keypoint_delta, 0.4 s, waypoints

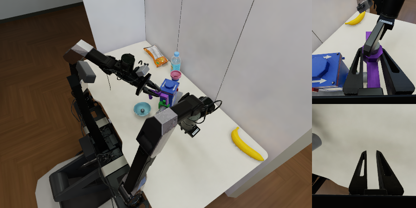R 131 726 444, -2 97 24, 68 19 -70, 18. L 6 597 561, 86 29 -41, -45 7 -89, 28. Camera 831, 0 77 64, 100 0 0

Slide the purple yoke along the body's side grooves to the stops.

R500500500497499503503501497 L526519529513508531486514482
